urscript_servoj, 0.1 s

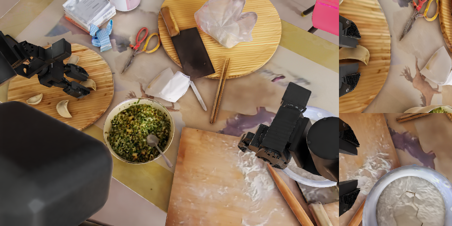R joints -77 -75 96 -118 -144 25 -64, 367 -297 166, 16 -4 -99, -24 -97 0, 45. L joints -39 49 -58 -72 23 17 -44, 496 261 33, 26 -51 -82, -90 -43 -1, 28. Camera 52 -149 995, 40 11 -91, 28 -96 0
servoj([-1.3364, -1.3014, 1.6767, -2.0514, -2.5121, 0.4310, -1.1110]) # right
rq_move(117) # right
servoj([-0.6821, 0.8633, -1.0101, -1.2519, 0.4012, 0.2925, -0.7648]) # left
rq_move(170) # left

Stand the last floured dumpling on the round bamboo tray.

rq_move(113) # right
servoj([-0.6897, 0.8915, -1.0052, -1.3107, 0.4097, 0.3380, -0.7639]) # left
rq_move(114) # left
